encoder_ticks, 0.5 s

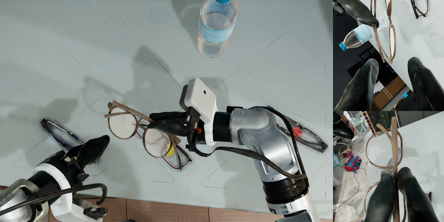R joints -46 -12 10 19 15 46 58, 353 49 137, 23 94 -26, 90 -31 -32, 4. L joints -20 60 1 -6 34 -51 -43, 311 143 179, 60 -58 -55, -4 67 -74, 31. Camera 158 48 847, 29 -3 -96, -9 -100 0
1521,1912,2166,2260,2220,2573,2708,4,1822,2732,2063,1975,2435,1471,1557,31

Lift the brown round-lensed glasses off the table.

1508,1948,2152,2327,2234,2511,2723,0,1801,2704,2040,1980,2466,1482,1559,30
